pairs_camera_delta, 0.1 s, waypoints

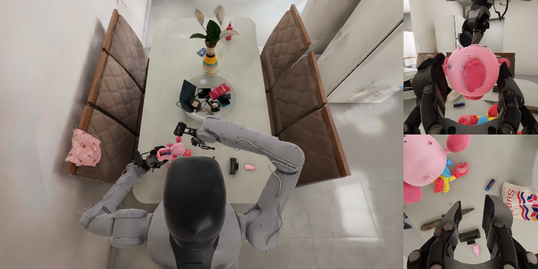R -41 23 1046, -33 19 93, 36 -88 31, 30. L -200 104 1053, 79 -48 -37, 36 86 -36, 68. Camera 1237, -1 -38 -93

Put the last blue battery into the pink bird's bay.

R: position x=+11 y=+7 z=+29 rotation rx=+0.7 ry=+0.3 rz=+4.7 grip=+1 | L: position x=+0 y=+0 z=+0 rotation rx=+0.0 ry=+0.0 rz=+0.0 grip=-41
